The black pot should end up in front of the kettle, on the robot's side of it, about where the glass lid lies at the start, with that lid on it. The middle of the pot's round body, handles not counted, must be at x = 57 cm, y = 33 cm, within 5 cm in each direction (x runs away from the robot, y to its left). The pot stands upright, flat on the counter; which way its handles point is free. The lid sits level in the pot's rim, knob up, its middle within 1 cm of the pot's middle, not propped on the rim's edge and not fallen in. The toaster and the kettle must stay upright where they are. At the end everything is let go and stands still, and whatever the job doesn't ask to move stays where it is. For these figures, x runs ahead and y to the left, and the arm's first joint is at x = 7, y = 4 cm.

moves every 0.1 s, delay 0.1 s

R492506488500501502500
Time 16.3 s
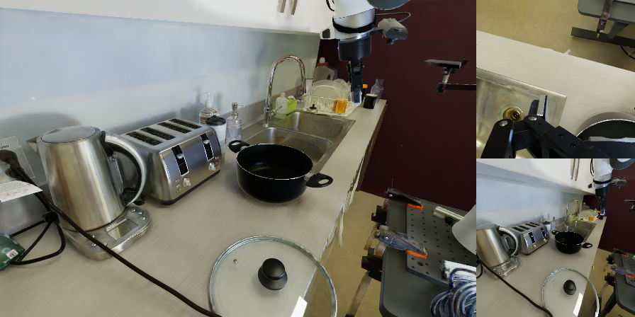C528 R586540417531595508469518406088e654437341

R484511477500502504500
R486509480501501503500
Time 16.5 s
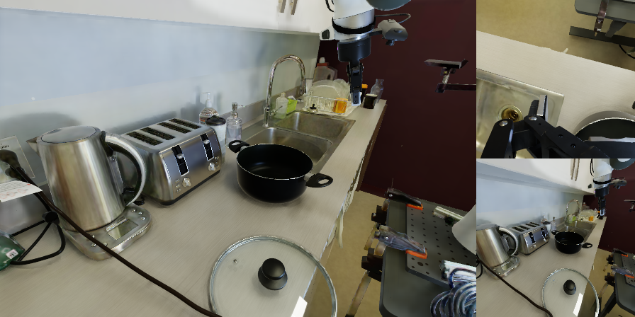C528 R584542414529595507468517407088e654437340

R489508482501501503500
R485510479500502504500
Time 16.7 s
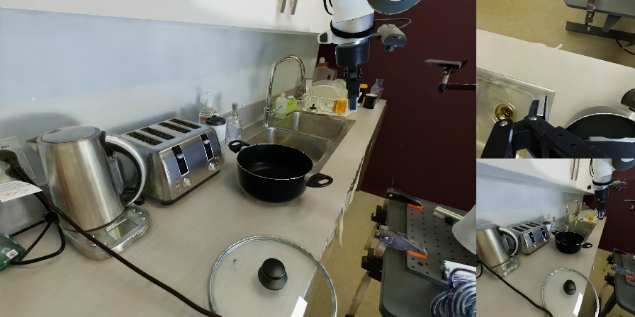C528 R581543410527596508467517407088e655437340

R480514470501502505500
R487509481501501504500
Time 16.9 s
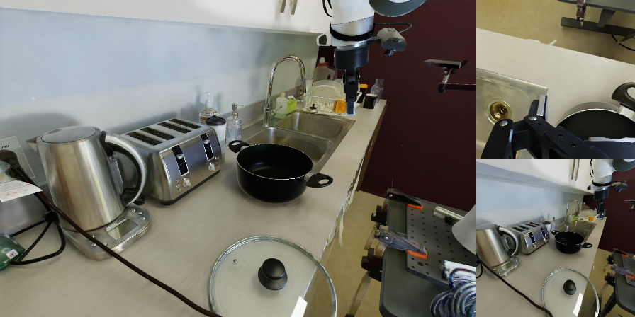C528 R578546405525597507466516407088e655437339

R489507483500501504500
R485510479500502504500
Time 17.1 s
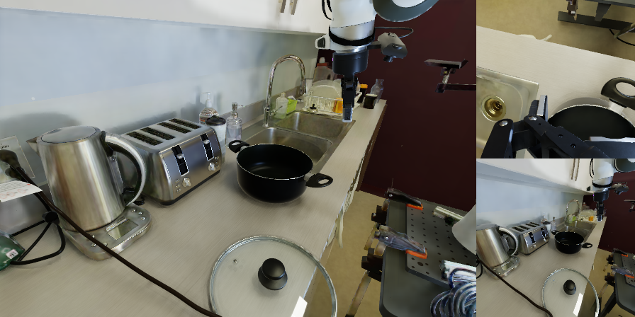C528 R575548401522597508465516408088e656437338

R480514471501502505500
R487510481501502503500
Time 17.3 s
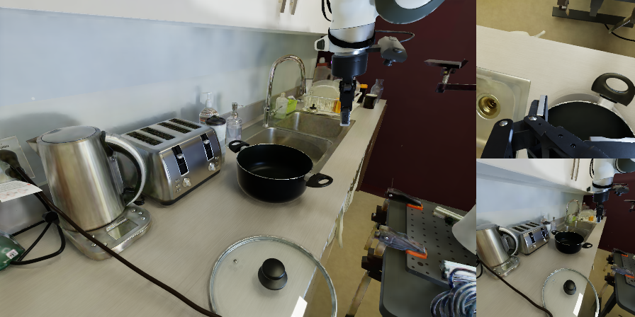C528 R572550396519598508463515408088e656437338

R489509484500502503500
R484509478500502504500
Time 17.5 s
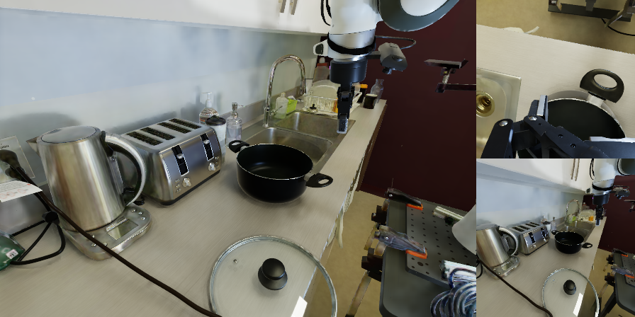C528 R569552392517598508461514409088e656437338

R479514470500502505500
R487510481500501503500
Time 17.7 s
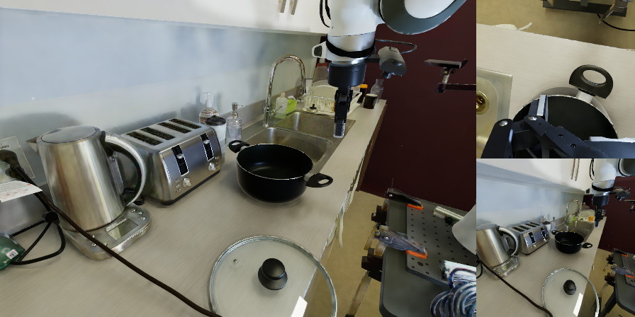C528 R566554386514599508460513409088e655437338

R488509485500501503500
R484510479500502504500
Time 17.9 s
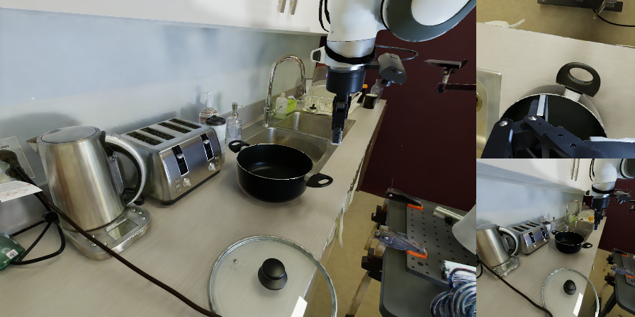C528 R563556383512599508459512410088e654437338

R479514470501502505500
R487510481501502503500
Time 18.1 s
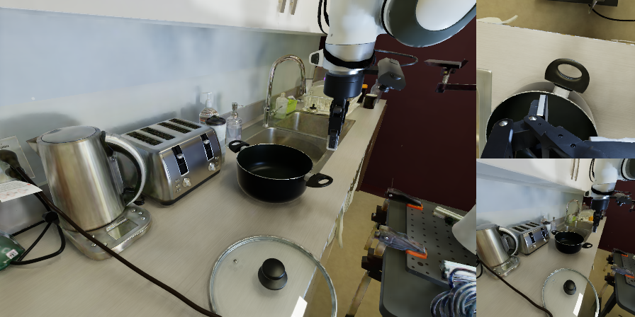C528 R559559378509599508457511410088e653437338

R488509484500502503500
R484511479500502504500
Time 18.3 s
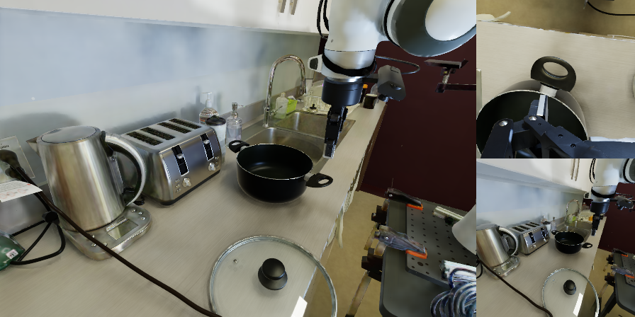C528 R557561374507599509456511411088e652437338

R479515470500502505500
R487510481500501503500
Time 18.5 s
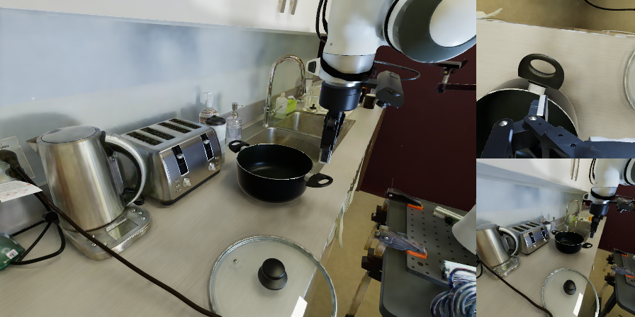C528 R553563368504600508454510412088e650437339

R488508485500501503500
R484510479500502504500
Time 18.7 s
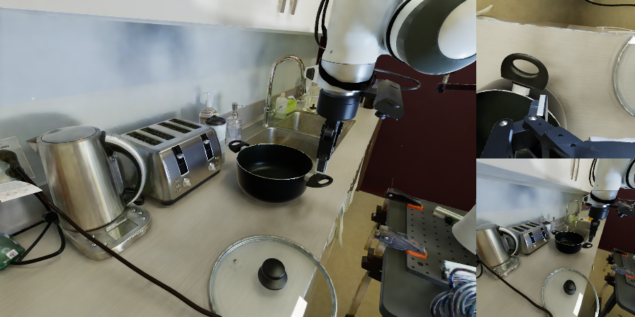C528 R551565365502600508454509412088e647437339

R480516470500502505500
R487511482500501503500
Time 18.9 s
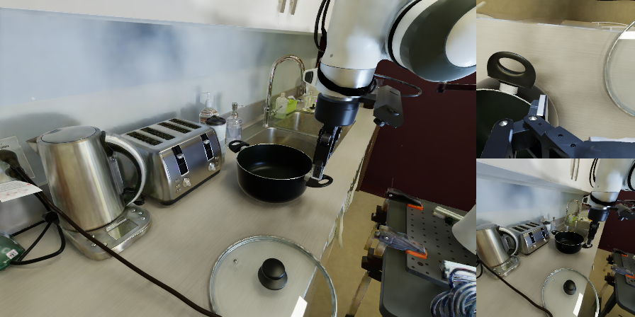C528 R547568359499600508452507412088e645437339

R488509486501501503500
R484511480501502503500
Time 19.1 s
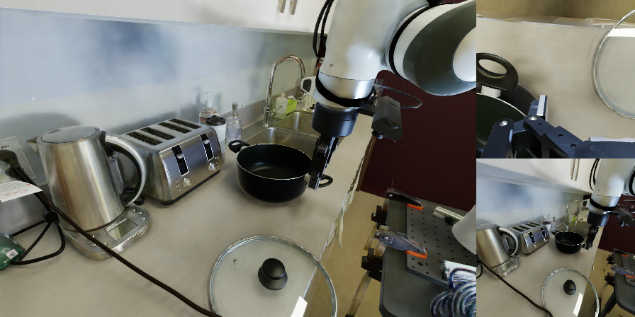C528 R545570356497600508451506413088e642437340

R480516471501502504500
R486511483500501503500
